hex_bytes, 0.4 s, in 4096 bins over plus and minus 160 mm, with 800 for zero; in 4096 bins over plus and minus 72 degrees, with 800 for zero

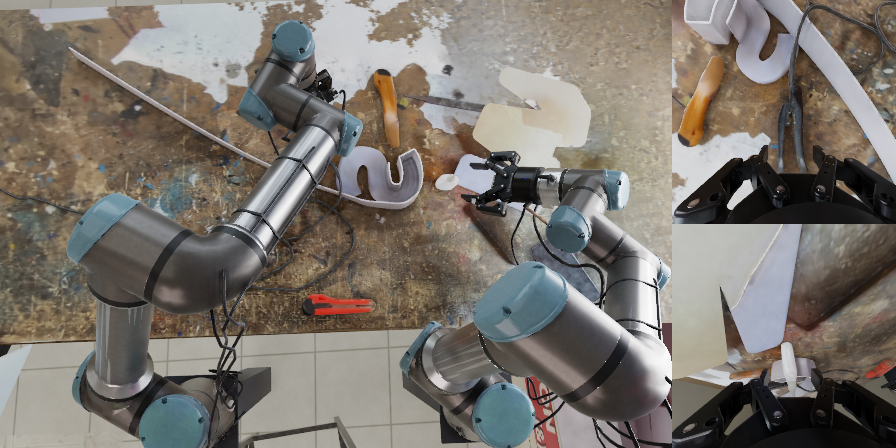R 297 1250 340, -73 64 23, -29 0 -96, 70. L -75 1267 524, 0 100 1, -87 0 -49, 75. Camera 1333, 0 98 19, 100 0 0

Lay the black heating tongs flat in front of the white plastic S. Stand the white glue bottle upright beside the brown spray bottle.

8027FB92880080080033A7FA80691C80080080027C
